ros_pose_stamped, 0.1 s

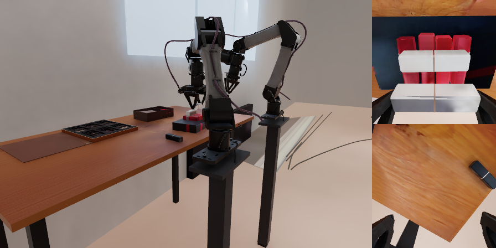R 246 -298 151, 20 13 -97, 52 -85 -1, 89. L 275 -9 107, 1 -1 -100, 9 -100 1, 79. Camera -290 914 287, 54 -80 -24, -83 -56 0
right_pose: {position: {x: 0.2464, y: -0.2979, z: 0.1506}, orientation: {x: -0.956, y: -0.268, z: -0.117, w: 0.036}}
right_gripper: {position: 0.0886}
left_pose: {position: {x: 0.2746, y: -0.0093, z: 0.1074}, orientation: {x: 0.999, y: 0.046, z: 0.004, w: 0.006}}
left_gripper: {position: 0.0791}

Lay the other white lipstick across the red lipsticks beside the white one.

right_gripper: {position: 0.0896}
left_pose: {position: {x: 0.2710, y: -0.0073, z: 0.1064}, orientation: {x: 0.999, y: 0.049, z: 0.002, w: 0.002}}
left_gripper: {position: 0.0721}
